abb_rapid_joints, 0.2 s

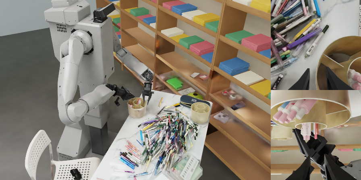R joints -34 -56 93 133 127 12 40, 314 4 175, 60 60 -53, -70 72 1, 22. L joints 3 37 -34 -112 1 37 49, 411 33 112, 12 -70 -71, -97 -23 5, 24. Camera 895 -1512 1341, -28 77 -56, 94 35 0
T_ROB_R: MoveAbsJ [-34.2,-56.0,93.2,132.7,127.4,11.9,40.2], vmax, fine, tool0;
T_ROB_R: g_MoveTo 21.6;
T_ROB_L: MoveAbsJ [2.5,37.4,-33.8,-111.7,1.3,36.6,49.1], vmax, fine, tool0;
T_ROB_L: g_MoveTo 23.8;

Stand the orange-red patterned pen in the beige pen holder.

T_ROB_R: MoveAbsJ [-35.3,-62.4,92.3,137.3,126.1,12.2,38.8], vmax, fine, tool0;
T_ROB_R: g_MoveTo 22.1;
T_ROB_L: MoveAbsJ [2.4,39.3,-31.6,-115.8,2.7,39.2,50.6], vmax, fine, tool0;
T_ROB_L: g_MoveTo 24.1;
